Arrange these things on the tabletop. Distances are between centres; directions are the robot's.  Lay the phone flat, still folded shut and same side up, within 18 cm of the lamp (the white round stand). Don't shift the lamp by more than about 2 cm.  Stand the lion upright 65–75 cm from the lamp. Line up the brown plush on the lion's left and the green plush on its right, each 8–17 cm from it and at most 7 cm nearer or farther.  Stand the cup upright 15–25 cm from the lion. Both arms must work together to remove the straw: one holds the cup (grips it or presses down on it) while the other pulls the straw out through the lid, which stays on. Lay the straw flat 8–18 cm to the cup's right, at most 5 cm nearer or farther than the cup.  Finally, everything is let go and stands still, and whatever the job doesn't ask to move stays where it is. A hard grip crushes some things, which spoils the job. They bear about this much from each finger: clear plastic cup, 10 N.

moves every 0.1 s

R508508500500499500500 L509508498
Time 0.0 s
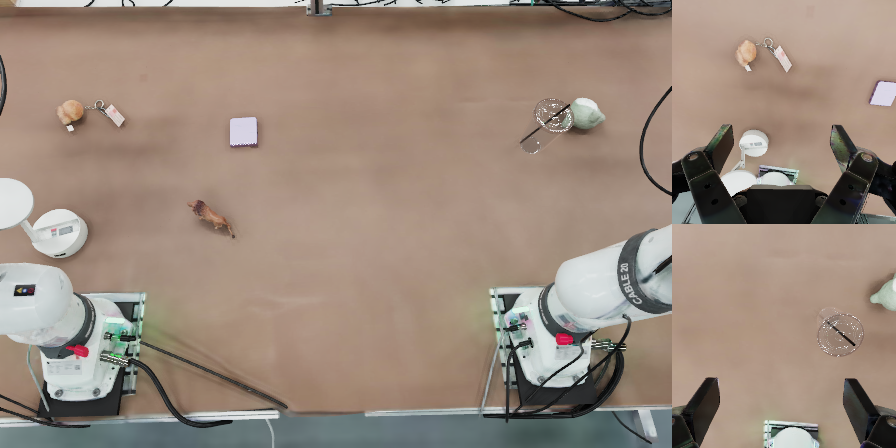C569 R611652426496600493600504507085e624588312 L354654434496600494599505516085e362593320

R517516501500497500500 L518516496500500499500
R534532502501492500500 L537532492500501496500
R549545503502488501500 L554545489501501494500
R561556503503483501500 L567555484501501491500
R566562501503479500500 L572559478501501489500
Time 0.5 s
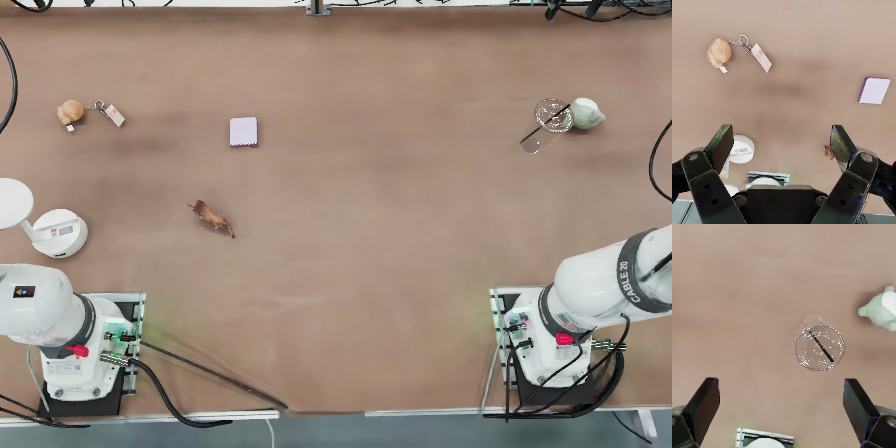C569 R625665427496600494598505519085e626588312 L368668434501600493599499512085e364593320

R565564501503476500500 L572558474500501488500
R563564501503473500500 L570556472500501487500
R561564501504472499500 L568555473499502486500
R561564502504471499500 L567555474498502486500
R560565502503471499500 L566556476497503486500
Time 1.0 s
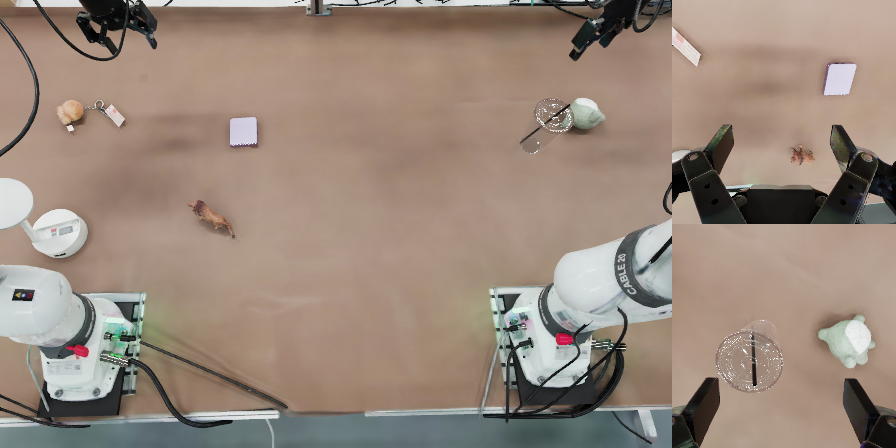C569 R648690428497600496586504551085e630590317 L395691427517598489598484509085e367594320

R559565503503471499500 L566559480496504486500
R557567504503472499500 L566563484495504487500
R554568505502474499500 L566566487494504487500
R548567505502477499500 L566569490494504488500
R542565506502481500500 L565570491494504489500
